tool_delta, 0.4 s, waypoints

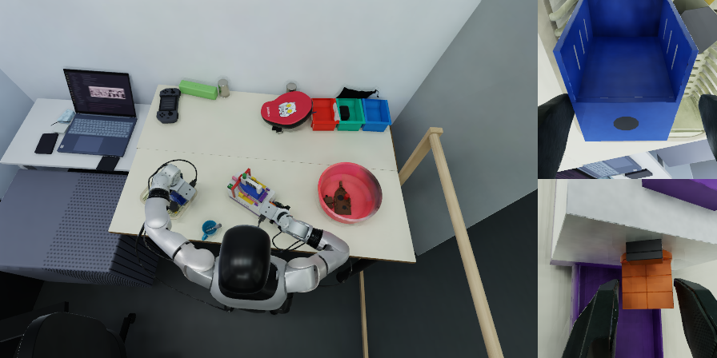R 35 1036 422, -34 66 67, 51 -47 72, 34. L -354 991 477, -23 97 12, -49 0 -87, 73. Camera 1083, 2 88 47, 100 -2 0

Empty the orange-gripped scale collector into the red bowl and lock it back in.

R500500501500500500482 L495497453501500501501
